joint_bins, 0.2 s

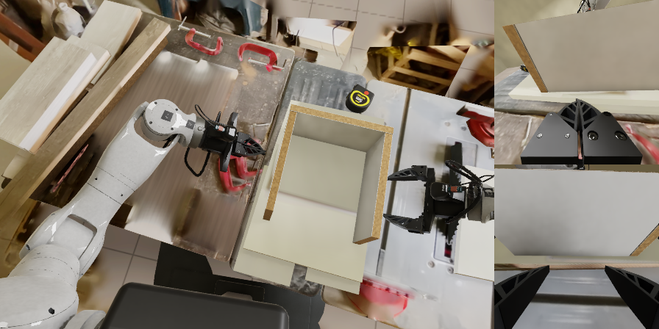R joints 2 -16 -50 -69 66 -39 66, 341 -339 46, 9 83 -55, 99 -11 0, 89. L joints 69 -64 -61 -82 -5 3 -68, 411 -15 45, 4 -90 -44, -99 1 -11, 0. Camera 107 -28 801, 33 5 -94, 15 -99 0

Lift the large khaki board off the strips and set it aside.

113 117 128 141 143 114 132 254 127 126 130 136 129 122 129 0
